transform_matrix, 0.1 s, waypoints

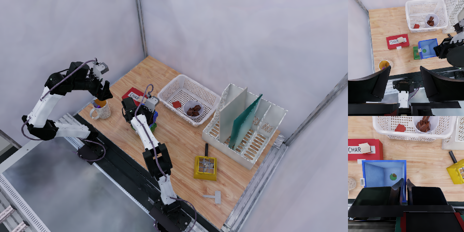R 262 58 194, 72 2 -70, 4 -100 2, 8. L 186 272 358, 77 -12 -62, -14 -99 3, 83. Camera -169 -454 1235, 43 35 -84, 63 -78 0
right matrix: 0.698 0.039 0.715 0.262 0.039 -0.999 0.017 0.058 0.715 0.016 -0.699 0.194; gripper: 0.008
left matrix: 0.618 -0.136 0.775 0.186 -0.061 -0.990 -0.125 0.272 0.784 0.030 -0.620 0.358; gripper: 0.083

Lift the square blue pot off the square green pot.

right matrix: 0.661 0.358 0.659 0.281 0.256 -0.934 0.250 0.046 0.705 0.003 -0.709 0.219; gripper: 0.000
left matrix: 0.683 0.152 0.715 0.233 0.207 -0.978 0.011 0.274 0.701 0.141 -0.699 0.318
